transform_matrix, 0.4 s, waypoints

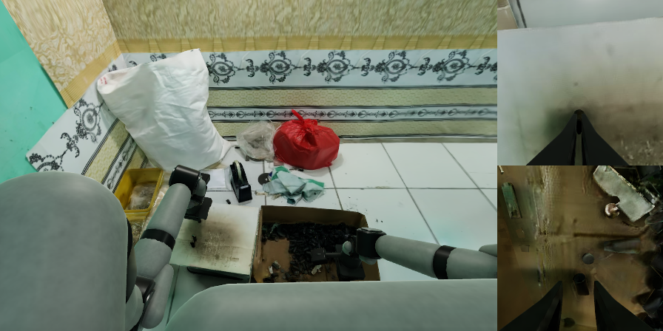R 349 -227 25, -16 3 -99, 98 -13 -17, 27. L 505 223 143, 22 -3 -98, -23 -97 -2, 4. Base. Camera 62 60 818, 70 0 -71, -1 -100 -1
right matrix: 0.130 0.978 -0.164 0.349 0.992 -0.127 0.026 -0.227 0.005 -0.166 -0.986 0.025; gripper: 0.027
left matrix: 0.948 -0.235 0.217 0.505 -0.234 -0.972 -0.031 0.223 0.218 -0.021 -0.976 0.143; gripper: 0.004
base: 0.000 0.000 0.000

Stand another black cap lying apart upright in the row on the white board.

right matrix: 0.118 0.978 -0.172 0.348 0.993 -0.114 0.033 -0.227 0.012 -0.174 -0.985 0.018; gripper: 0.028
left matrix: 0.949 -0.232 0.212 0.507 -0.230 -0.973 -0.034 0.222 0.214 -0.017 -0.977 0.139; gripper: 0.002
base: 0.000 0.000 -0.001
